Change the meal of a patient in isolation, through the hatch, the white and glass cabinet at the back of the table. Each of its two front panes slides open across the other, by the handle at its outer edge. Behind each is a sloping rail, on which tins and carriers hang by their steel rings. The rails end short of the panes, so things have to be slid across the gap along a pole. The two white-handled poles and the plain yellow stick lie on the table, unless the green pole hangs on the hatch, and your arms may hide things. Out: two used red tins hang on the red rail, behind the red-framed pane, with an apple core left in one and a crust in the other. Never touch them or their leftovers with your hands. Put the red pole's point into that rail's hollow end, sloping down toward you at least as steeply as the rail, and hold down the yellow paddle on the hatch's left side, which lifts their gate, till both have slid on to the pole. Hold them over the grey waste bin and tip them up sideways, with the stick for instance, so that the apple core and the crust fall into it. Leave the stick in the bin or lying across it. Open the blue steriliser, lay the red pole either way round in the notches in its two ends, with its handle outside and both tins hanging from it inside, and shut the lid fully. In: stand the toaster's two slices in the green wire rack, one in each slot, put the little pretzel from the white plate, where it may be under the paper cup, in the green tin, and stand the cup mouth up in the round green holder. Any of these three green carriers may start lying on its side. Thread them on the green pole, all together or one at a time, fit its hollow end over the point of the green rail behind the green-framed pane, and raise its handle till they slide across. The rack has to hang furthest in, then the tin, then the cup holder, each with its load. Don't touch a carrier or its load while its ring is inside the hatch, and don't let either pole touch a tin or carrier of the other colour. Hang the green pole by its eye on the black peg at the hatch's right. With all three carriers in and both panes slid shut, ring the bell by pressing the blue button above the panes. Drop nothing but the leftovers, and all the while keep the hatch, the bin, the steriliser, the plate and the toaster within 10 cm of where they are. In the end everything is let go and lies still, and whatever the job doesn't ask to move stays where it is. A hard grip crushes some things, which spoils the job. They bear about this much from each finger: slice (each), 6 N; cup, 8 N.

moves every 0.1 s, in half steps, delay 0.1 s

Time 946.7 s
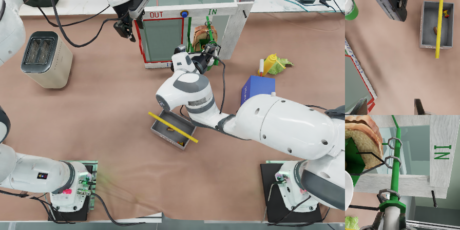C571 R545676385558524578517403518018e591607266 L468653381516598492457500410055e393595286

R498500506
R498498504
hold
hold
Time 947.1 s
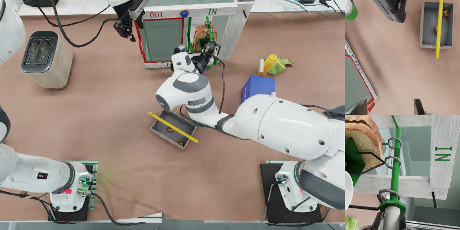C571 R545676386558524578516403517018e591608266 L468653381516598492457500410055e393595286

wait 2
R502492506496498502490
R502486512490498500490
R502478516484498500490
R504470516480500501490
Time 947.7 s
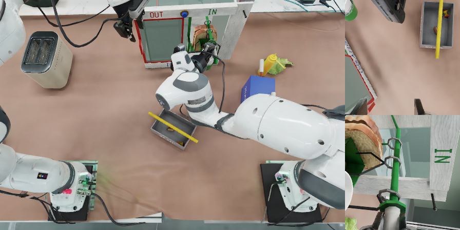C571 R544675387557524578515403519018e591608266 L468653381516598492457500410055e393595286

R504468514478500503490
R506466514478500503490
R508470512480500503490
R510476512484500506490
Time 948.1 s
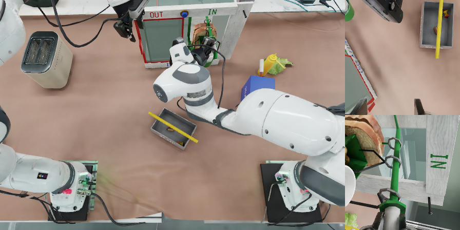C571 R544671389558530576514405527018e592607267 L468653381516598492457500410055e393595286

R510482510488500506490
R510486510490500504490
R510486510490500504490
R510486510490500504490
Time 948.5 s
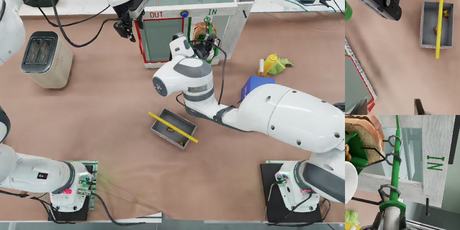C571 R544669389558533574514406531018e593606268 L468653381516598492457500410055e393595286

R510486512488500504490
R510486512488500504490
R510486512488500504490
R510486512490500504490
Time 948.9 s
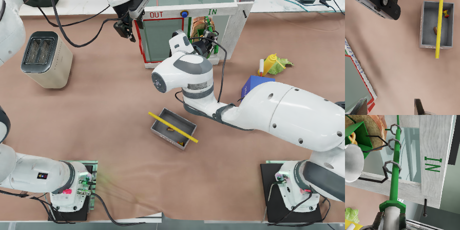C571 R543667390558535573513407534018e593606269 L468653381516598492457500410055e393595286

R510486512488500506490
R510486512488500506490
R510486510488500506490
R510486510488500506490
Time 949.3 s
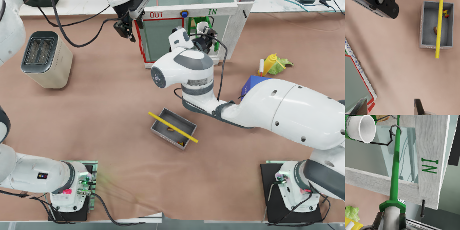C571 R543665391558538572513408538018e594605270 L468653381516598492457500410055e393595286

R510486510488500504490
R510486510488500504490
R510486510488500504490
R510486508488500506490
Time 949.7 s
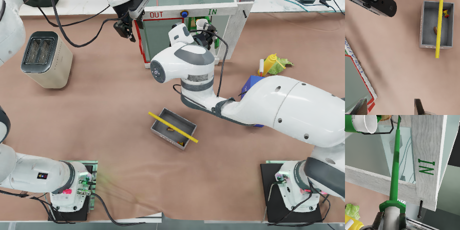C571 R543663392558540570512410541018e594605271 L468653381516598492457500410055e393595286

R510490508490500506490
R510494506492500506490
R510498504494500506490
R510498502494500506490
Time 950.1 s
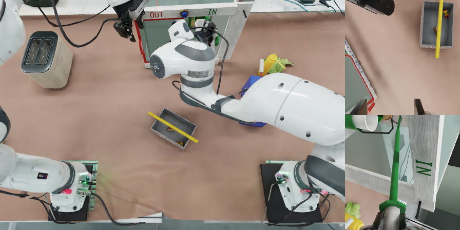C571 R543661392558542569512411544018e595605271 L468653381516598492457500410055e393595286

R510500502494500506490
R510500502496500504490
R510502502
R508504500
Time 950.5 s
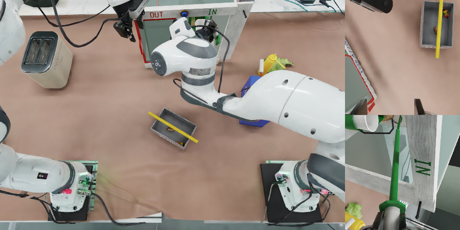C571 R544661393558544569514412545018e596604272 L468653381516598492457500410055e393595286

R506506500
R504508498
R504508498
R504508498
R504508498
R504508498
R504508498
R504508498
R504506498
R504506484
R505506470504500500490
R505506456508500500490
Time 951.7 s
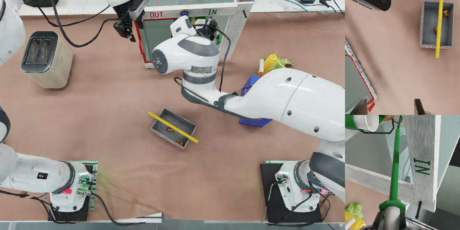C571 R544661393557545568515412546018e597603272 L468653381516598492457500410055e393595286

R506504444510500500490
R506506418514500498490
R507510398518498498490
R507510404516498500490
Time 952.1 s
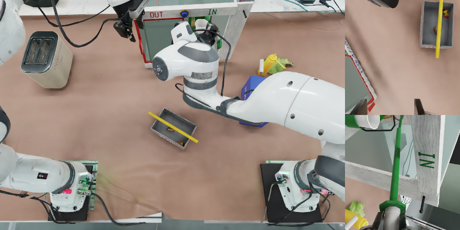C571 R545662389558544569516411543018e598603271 L468653381516598492457500410055e393595286

R507516398518498500490
R509516398520498501490
R510514410518498500490
R511514406516494498490
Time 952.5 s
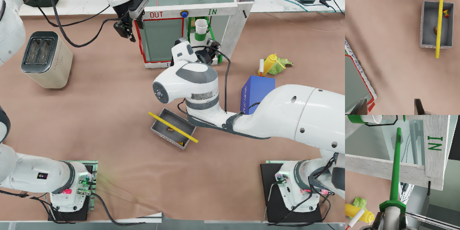C571 R545665375558538572516408536018e602600267 L468653381516598492457500410055e393595286

R513514402516492496490e539478469
R512510410514492496490e537480473
R520508411502482488490
R530506413493472480490
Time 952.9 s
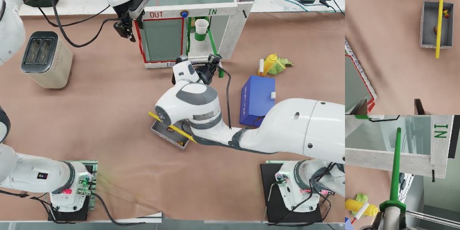C571 R546668365557534574515406531018e605598263 L468653381516598492457500410055e393595286

R538506427485464476490
R544506439475460471490
R543508457471458471490
R543508471469456471490
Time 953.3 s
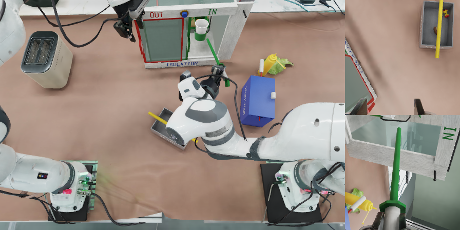C571 R549669356551531580500407536018e614594264 L468653381516598492457500410055e393595286

R539508481469456471490
R536510485469456469490
R530510489471454469490
R526512493471454469490
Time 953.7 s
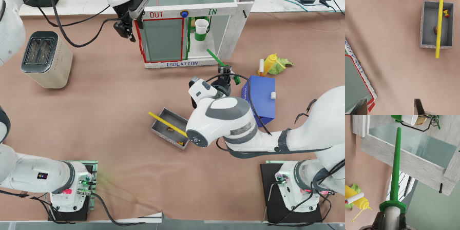C571 R556670356542537583479415549018e631590274 L468653381516598492457500410055e393595286

R526512501471454471490
R524514507471454471490e622526581
R524514513471454473490e620532579
R522518515471454473490
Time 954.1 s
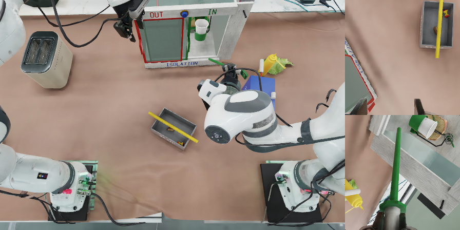C571 R561671358532545584454430555018e648591285 L468653381516598492457500410055e393595286

R519520519471454473490
R519518521471454473490
R517518522471454473490
R515516524473452473490
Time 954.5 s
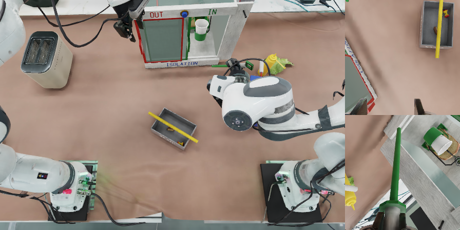C571 R566672364524554581435447555018e662596293 L468653381516598492457500410055e393595286

R515516530473452473490
R515516534473452473490
R513516540473454471490
R511514546475454471490
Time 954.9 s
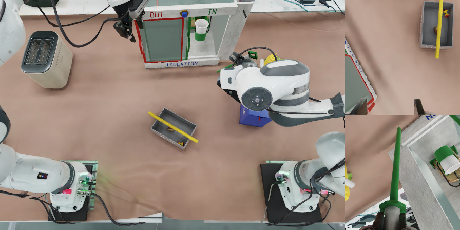C571 R571674371517563575418466547018e674602297 L468653381516598492457500410055e393595286

R506510558475454473490
R504506570475454473490
R500504578479458475490
R496504582481462475490
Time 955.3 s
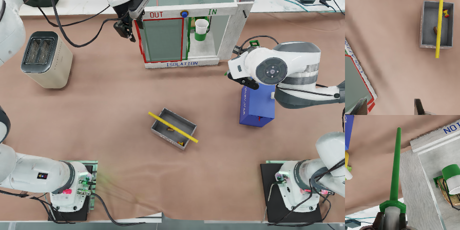C571 R575677380513571569408483535018e680607300 L468653381516598492457500410055e393595286

R490504572483466480490
R478508569486472484490e479520549
R470510563488478488490
R465510541492484492490
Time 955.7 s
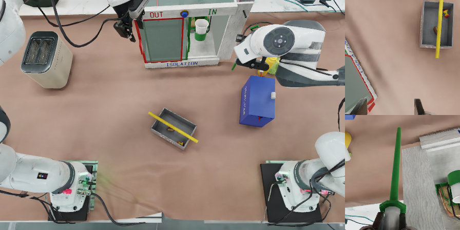C571 R580677396511577563402497521018e681610304 L468653381516598492457500410055e393595286

R461512535496488496490
R461512529498490498490
R461510529500490498490
R465506521502490498490
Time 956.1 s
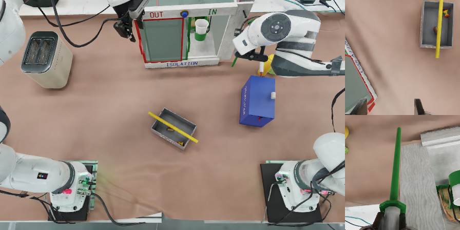C571 R580680404511579561402499519018e679611309 L468653381516598492457500410055e393595286

R465504519502490498490
R466504513502492498490
R466504513502492498490
R464502507504492498490
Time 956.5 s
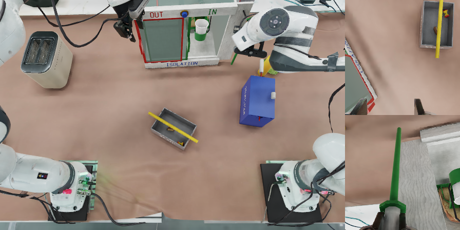C571 R579681408511579560402499519018e677612311 L468653381516598492457500410055e393595286

R464502507504492496490
R464502505504490496490
R464504507502490496490
R466502505502492498490
